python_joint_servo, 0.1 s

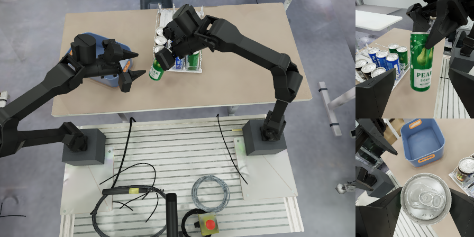R joints 58 104 109 -49 -11 18, 231 27 274, 21 69 -69, 75 -57 -35, 48. L joints -45 62 54 -16 24 9, 204 113 276, 32 -87 -37, -94 -35 3, 72. Camera -251 4 929, 35 -2 -94, -6 -100 0
right.servo_j([1.014, 1.819, 1.895, -0.856, -0.193, 0.317])
right.gripper.move(0.048)
left.servo_j([-0.779, 1.081, 0.950, -0.285, 0.412, 0.149])
left.gripper.move(0.072)

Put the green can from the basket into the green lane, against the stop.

right.servo_j([1.015, 1.817, 1.897, -0.853, -0.198, 0.319])
right.gripper.move(0.004)
left.servo_j([-0.774, 1.066, 0.959, -0.308, 0.412, 0.150])
